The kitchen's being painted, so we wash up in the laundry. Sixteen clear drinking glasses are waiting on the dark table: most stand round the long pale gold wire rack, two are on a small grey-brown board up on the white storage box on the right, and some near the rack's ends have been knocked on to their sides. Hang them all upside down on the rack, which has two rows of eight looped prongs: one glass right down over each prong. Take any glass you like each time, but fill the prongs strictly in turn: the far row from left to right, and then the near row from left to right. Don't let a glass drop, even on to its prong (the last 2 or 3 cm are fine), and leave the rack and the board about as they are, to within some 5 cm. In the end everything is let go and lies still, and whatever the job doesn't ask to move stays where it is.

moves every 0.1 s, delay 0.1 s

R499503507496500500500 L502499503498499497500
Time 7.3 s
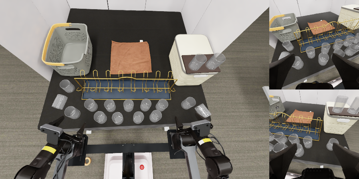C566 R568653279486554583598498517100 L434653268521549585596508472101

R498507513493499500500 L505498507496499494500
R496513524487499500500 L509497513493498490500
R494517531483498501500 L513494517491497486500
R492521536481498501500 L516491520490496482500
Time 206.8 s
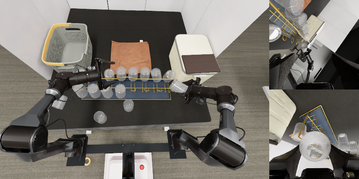C566 R574665323450573547447517417065 L479636328589526538499419559098

R475476510506494498490
R474476510506494498490
R470475511507493498490
R465472512508491498490
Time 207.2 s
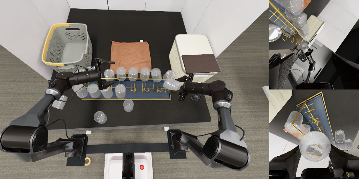C566 R563661325446572543457520412065 L479636328589526538499419559098

R474476510507494499490
R474476509506494499490
R469476510506493499490
R464474511507491498490
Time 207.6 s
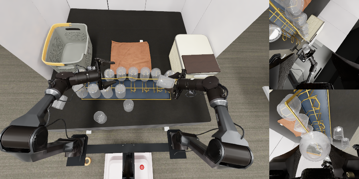C566 R552656327442571540467524409065 L479636328589526538499419559098

R473478510506494499490
R473478510506494499490
R469477510506494500490
R463475511507492500490
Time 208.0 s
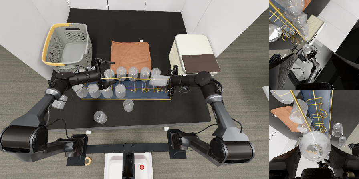C566 R541652328439571535478527406065 L479636328589526538499419559098

R472478510507495500490
R471478509507495500490
R467477509507495500490
R462475510507494500490
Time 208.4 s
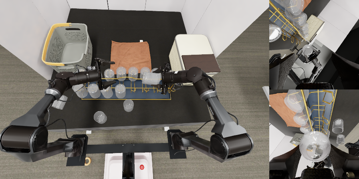C566 R530649329437571531488531406065 L479636328589526538499419559098

R471477509507496501490
R471478509507497501490
R468478508507497501490
R466477509507497502490
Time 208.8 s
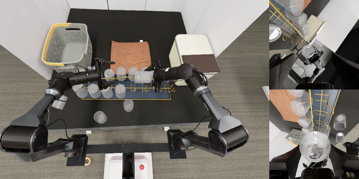C566 R518646330435571528497534406065 L479636328589526538499419559098

R470477508506498502490
R475479508506499502490
R480480507505500502490
R484481507505501503490
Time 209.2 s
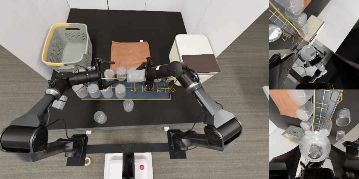C566 R509644331435571526502535406065 L479636328589526538499419559098

R487481507505502503490
R488481507506502503490
R489481507506502503490
R490481507505502503490
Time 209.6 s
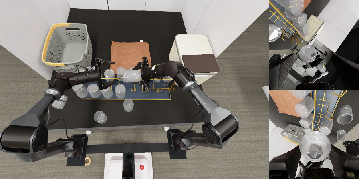C566 R504644331435572525503535407065 L479636328589526538499419559098

R490481507505502504490
R491481507505502504490
R494481506505502504490
R497481507505502503490
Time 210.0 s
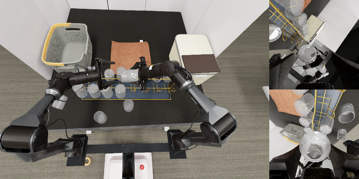C566 R501644331434571525504536407065 L479636328589526538499419559098

R498481507505502503490
R499481506505502503490
R499482505505502503490
R499485504504502503490
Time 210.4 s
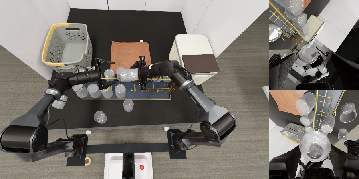C566 R501643331434571526503537407065 L479636328589526538499419559098

R500488503504501502490
R500491501503501502490
R500494500
R500497500
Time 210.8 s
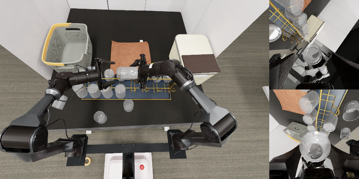C566 R500640332433569529501540408065 L479636328589526538499419559098

hold
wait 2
L512500500
L524500500500500501500
L532501501
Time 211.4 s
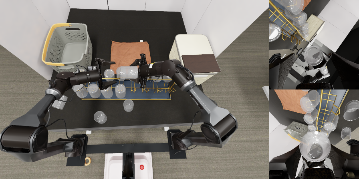C566 R500639333433568529501540408065 L481636327589526538499419559098

L533500503
L527498504
L520496505
L511496504500499500460
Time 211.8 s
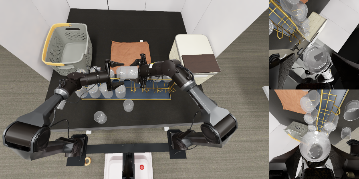C566 R500639333433568529501540408065 L491638327589527537500419559098

L506496504500499500460
L503496503500499500473
L502499502500499501492
L502499502500499501492
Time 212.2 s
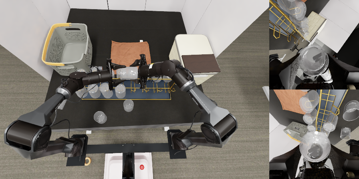C566 R500640332433568529501540408065 L493637328589527537500419559065

L502498502500499501492
R500499501500500500528 L502499501
R500499500500500500528
R500501499499499500517
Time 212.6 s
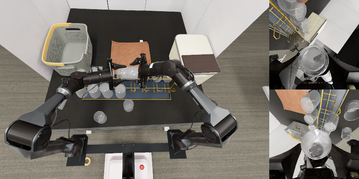C566 R501639333433568530500541409074 L493637328588528538500419559065

R500507498497499499500 L500494499
R500508498497499498500 L500493499
R500508498498499498500 L500494499
R501508498498499498500 L500494499
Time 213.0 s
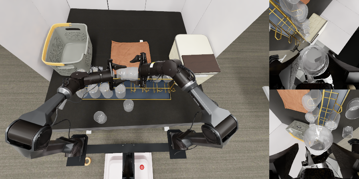C566 R500637333432566531499542409091 L493639329588529538501420560065

R510507499 L491494499
R519507499 L481495499
R528505500500499499500 L473496498503502501490
R533501501503499500500 L469501497504504504490
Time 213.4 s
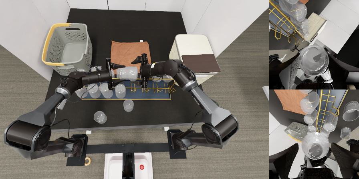C566 R502639333433568529500540408091 L492637328588528538500420560065

R535498504509498503500 L476505495508507508490
R534498506513498505500 L483507494511510511490
R531497510518498506506 L492506494514512513490
R528496513521499507506 L498506494515514514490
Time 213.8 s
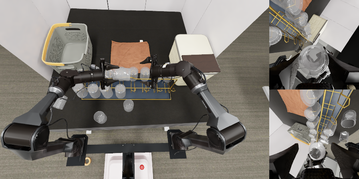C566 R513640334431565531500544410091 L483638327588532535509417555065

R525495514523500507500 L502508496515514514490
R523494514523500506500 L504511497515513515490
R521494513523501506500 L506512497514513515490
R521494512522501505500 L508512496514514515490
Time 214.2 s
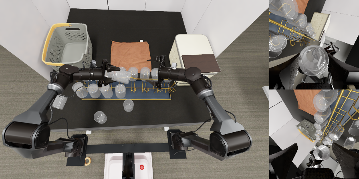C566 R522639338425549544496564423097 L483639325587542527532412535065

R519494510520501504500 L509511497514514515490
R517494509518501504500 L510511498515513514490
R511494505513501502500 L510512498515513514490
R506495502508501501500 L510512499515513514490
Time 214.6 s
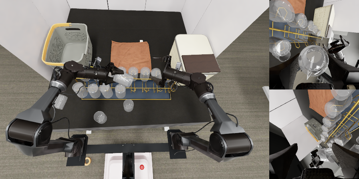C566 R528638342423535553491577437097 L487642323583552520550415515065

R502496499504500500500 L510512501516513515490
R501497499 L510511502516512515490
R501498498 L509511502516512515490
R501498498 L509511503516512514490
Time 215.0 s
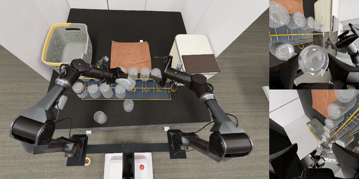C566 R529637343423532555490579440097 L490645321577562515563423493065

R501499499 L509511504517512514490
L510510504517512514490
L510510505517512514490
L510510505517512514490
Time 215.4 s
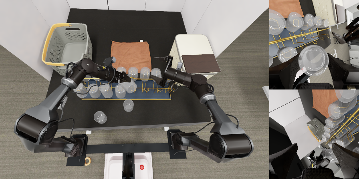C566 R529637342423532555491580441097 L493647320570570514571435473065

L510510506518512513490
L510509506518512513490
L510508507518513513490
L510508507518513513490
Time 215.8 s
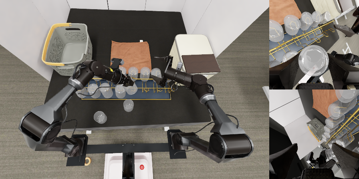C566 R529637342423532555491580441097 L496650319561578515574452453065

L511508508518513513490
L511508508518513513490
L512507508519513513490
L511506508518512512490
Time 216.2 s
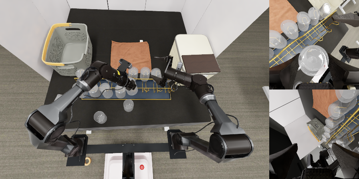C566 R529637342423532555491580441097 L499653318551584518570472435065

L508504509514508508490
L508503509513507507490
L509502509513508507490
L510502509514509507490
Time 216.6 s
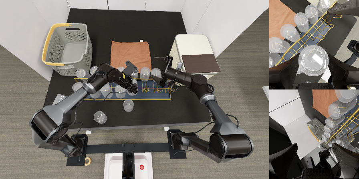C566 R529637342423532555491580441097 L501655318543588523564488424065

L510502508514510507490
L510502508514510508490
L508501509511507505490
L506500509508504502490
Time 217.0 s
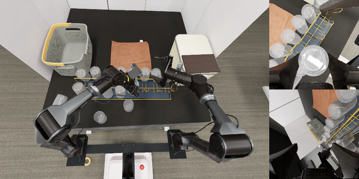C566 R529637342423532555491580441097 L503657318536589528555504416065

L504499509506502500490
L504498509505501499490
L504498509505501499490
L504498508505501499490
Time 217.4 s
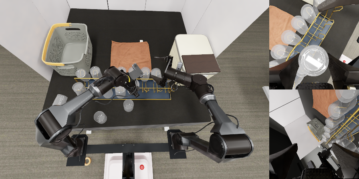C566 R529637342423532555491580441097 L503657318536589529553506416065

L503499507504501499490
L502499504
L501500502
hold
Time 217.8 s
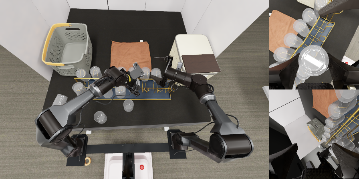C566 R529637342423532555491580441097 L504656320537587532553509415065

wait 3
L500513501
L500527503
L500539504
L499546505
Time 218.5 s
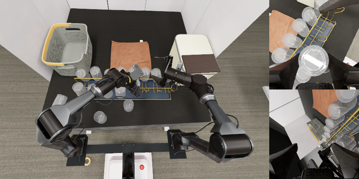C566 R529637342423532555491580441097 L505659321537587533552509415065

L498532504
R497500497500499500500 L499528503
R494499494500497500500 L499527504
R491499492500496500500 L499524504
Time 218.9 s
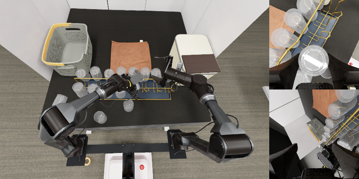C566 R529637342423532555491580441097 L505673321536587532551510414065

R490499491500495500500 L498522503
R485500487500493500500 L497513501499498500514
R482500484500491500500 L497506501499498499513
R481500483500490500500 L497493499499498499508
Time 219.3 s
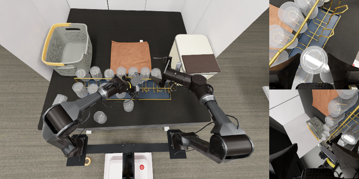C566 R527636340421531553492580441097 L505678322537587533551511414073

R481500482500490500500 L495485496
R480500485500492499500 L494477493497498501500
R479501488500493499500 L493473490496497502500
R478501489500494499500 L492480483495491502500
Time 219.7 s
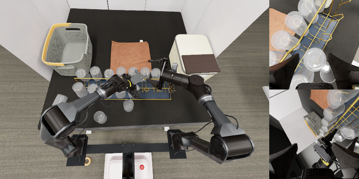C566 R521636336416531546497580440097 L506671323539585535551511415076

R479501492500496499500 L493488476495485502500
R486501496 L494500470495480501522
R493501499 L493510467494477501522
R497500500 L489519466494475501510
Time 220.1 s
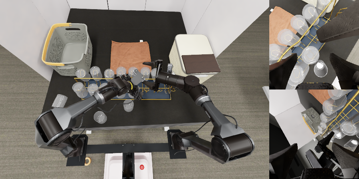C566 R515636333415531542501581441097 L507665317535585539563509423092

R498500501 L488522467494474501500
R498500501 L485525469495473500500
R498500501 L483528471496473500500
R498500501 L480531478497474500500
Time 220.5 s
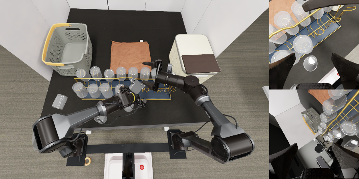C566 R515636333415531542500581441097 L507669307527586543579505439097

L479530485497477500500
L479527491498481499500
L484519495499487500500
L485516499499490501500
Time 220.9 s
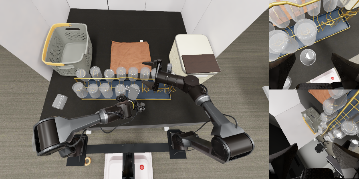C566 R515636333415531542500580441097 L504677301518586547592502461097

L486514501499492501500
L485515501499492502500
L484515502499493502500
L484515503499493502500
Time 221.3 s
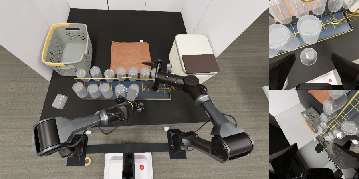C566 R514636333415531542500580440097 L502679301517585549595499469097

L484515503499493502500
L484515503499493503500
L484513503499494503500
L486512503499495504500
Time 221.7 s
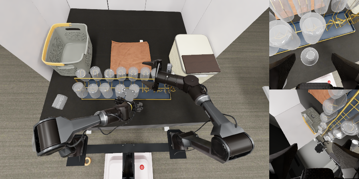C566 R514636333415531542500580440097 L501681301516585550596498472097

L487511502499496504500
L488510501499497504500
L488510501499497504500
L488510501499497504500
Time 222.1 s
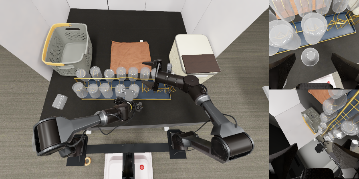C566 R514636333415531542500580440097 L500682302516585551597498474097

L490509500499497504500
L493506500499498503500
L495503500
L497501500
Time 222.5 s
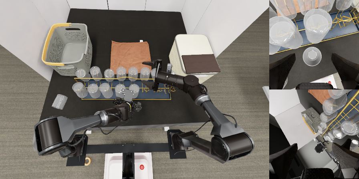C566 R514636333415531542500580440097 L499684302513586550597499476097

L498501500
hold
hold
hold
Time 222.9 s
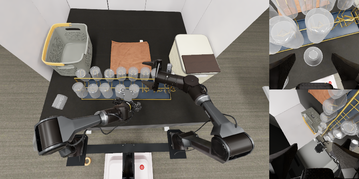C566 R514636333415531542500580440097 L498684302512586550597500476097

L500511500
L500521501
L499530502
L502532503
L504529503
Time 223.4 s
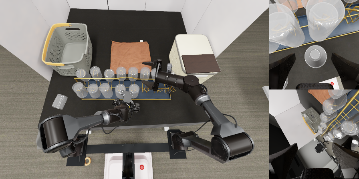C566 R514636333415531542500580440097 L496691302509586550597503477097

L505525502
L505517501
L505512500
L504506500500501498460
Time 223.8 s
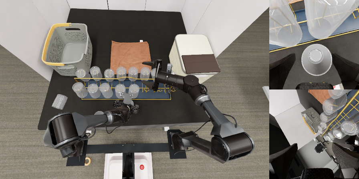C566 R514636333415531542500580440097 L496699303510586550597502477097

L504503500500500498460
L503500499500500498474
L502500499500500499490
L502500499500501499490
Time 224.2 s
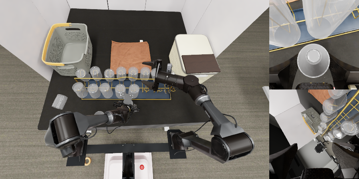C566 R514636333415531542500580440097 L497700303511586550597501477068

L502500499500501499490
L502491499
L501482499
L500470496498499497490
L501458495497498494490
L501449494494495489490
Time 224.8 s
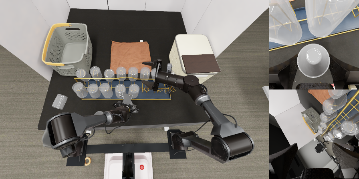C566 R514636333415531542500580440097 L496699301510587548597501477068

L500447493491493485490
L499449495490491482490
L499452497489490480490
L500455501490490479490
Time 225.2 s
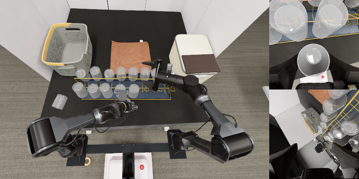C566 R514636333415531542500580440097 L494686299516590541598489486068

L501455503490490478490
L501456505491490478490
L501456507492490478490
L502456508492490477490
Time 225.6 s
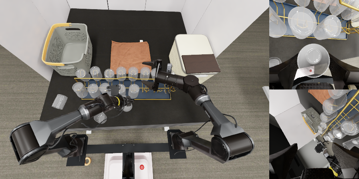C566 R514636333415531542500580440097 L492675299529590533595469503068

L502456510493490477490
L502457512493490476490
L503457513494490476490
L503458516495489476490
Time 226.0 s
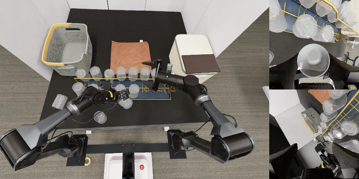C566 R514636333415531542500580440097 L490666302543586527585452520068

L504458518495489477490
L504459520495489477490
L503460521495489476490
L503461522496489476490
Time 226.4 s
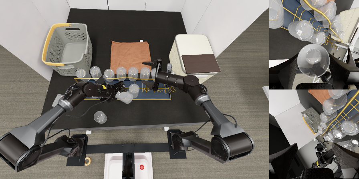C566 R514636333415531542500580440097 L488658307558577526567437539068

L503462522496489476490
L504463523495489476490
L504465523495489476490
L504466523495490477490
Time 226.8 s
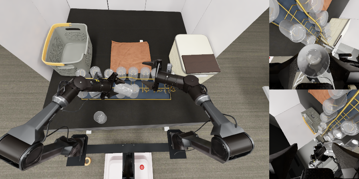C566 R514636333415531542500580440097 L487651314570565530544428553068

L505466523495490476490
L507466523495490476490
L510466523495490476490
L513470517497493481490
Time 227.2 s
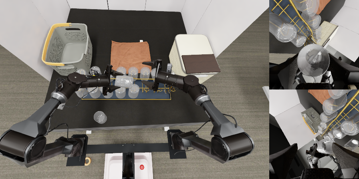C566 R514636333415531542500580440097 L487646321578552535523425562068

L514474512499496486490
L513476509501497490490
L512477509502497491490
L513477507502498492490
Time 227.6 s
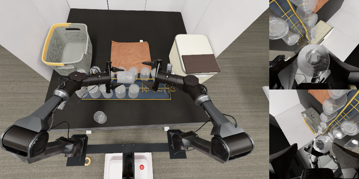C566 R514636333415531542500580440097 L490643326582543538507427568068

L513477506502498492490
L513477506502498492490
L510478505503498493490
L508479504503499494490
